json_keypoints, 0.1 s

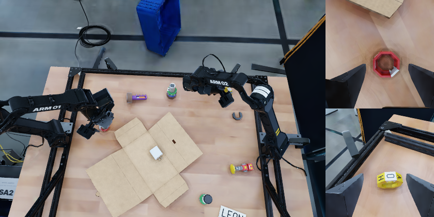R 288 -279 59, 37 -73 -58, -89 -45 0, 61. L 79 288 38, -8 -15 -99, -88 47 0, 62. Camera -224 7 992, 38 1 -92, 5 -100 1
{"right": {"points": [244.0, -191.8, 128.6, 324.4, -260.6, 58.9, 251.9, -297.3, 58.9]}, "left": {"points": [88.8, 304.9, 156.3, 42.8, 306.7, 38.2, 114.9, 268.3, 37.8]}}

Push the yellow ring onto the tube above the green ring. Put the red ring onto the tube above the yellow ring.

{"right": {"points": [240.6, -196.5, 123.5, 322.4, -263.8, 53.9, 250.3, -302.1, 54.1]}, "left": {"points": [88.7, 304.3, 148.6, 42.5, 306.8, 30.5, 115.4, 268.3, 29.9]}}
